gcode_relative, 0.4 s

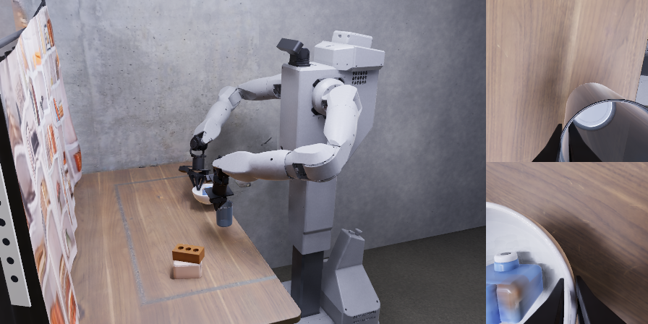R 515 -177 86, 16 32 -93, 49 -85 -21, 10. L 505 111 114, 5 -31 -95, -99 -13 -1, 6. Base. Head 0 54. Camera 951 1670 905, -32 -88 -34, -94 34 0

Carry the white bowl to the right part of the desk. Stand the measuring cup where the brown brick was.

T1 G91 G1 X-0.7 Y-0.3 Z0.5 A0.2 B0.0 C0.0 S0.0
T2 G91 G1 X-0.3 Y0.5 Z-0.1 A0.1 B0.1 C0.1 S0.9
